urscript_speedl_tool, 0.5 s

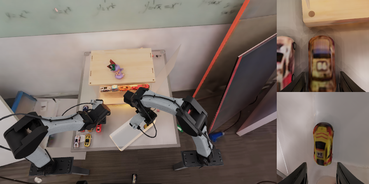R 65 900 303, 22 97 -13, -65 24 72, 36. L -219 942 350, 0 86 52, 100 0 0, 40. Camera 956, 1 88 47, 100 -1 0

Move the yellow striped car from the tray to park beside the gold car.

speedl(in_tool([0.001, 0.007, 0.068, 0.03, 0.01, 0.00]), a=5) # right
rq_move(161) # right
speedl(in_tool([0.054, -0.005, -0.076, -0.14, 0.16, -0.08]), a=5) # left
rq_move(147) # left
